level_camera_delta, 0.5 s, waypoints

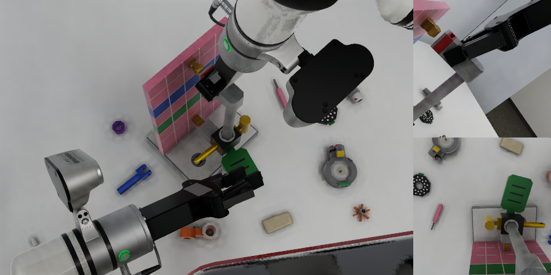R 17 580 296, -16 97 18, -72 1 -69, 24. L 44 580 167, 85 24 47, 45 -79 -41, 30. Camera 831, 0 93 36, 100 0 0

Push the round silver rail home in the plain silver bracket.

R496499500501500501476 L500500500500500500501
